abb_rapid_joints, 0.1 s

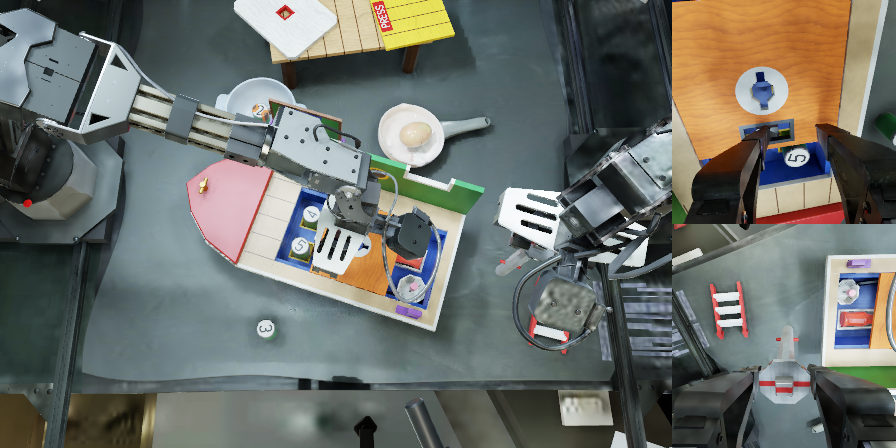R joints 32 -14 19 0 84 -38, -154 -231 218, -1 0 -100, 33 94 -1, 38. L joints -11 30 -12 -8 74 8, -117 16 80, -13 5 -99, -94 31 14, 35. Camera -313 20 825, 30 -1 -95, 0 -100 1
T_ROB_R: MoveAbsJ [31.6,-13.7,18.8,0.5,83.7,-38.0], vmax, fine, tool0;
T_ROB_R: g_MoveTo 37.6;
T_ROB_L: MoveAbsJ [-10.7,30.3,-11.9,-8.0,73.6,8.5], vmax, fine, tool0;
T_ROB_L: g_MoveTo 35.4;

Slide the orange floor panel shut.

T_ROB_R: g_MoveTo 26.7;
T_ROB_L: MoveAbsJ [-10.6,29.8,-11.4,-8.1,73.5,8.5], vmax, fine, tool0;
T_ROB_L: g_MoveTo 34.8;
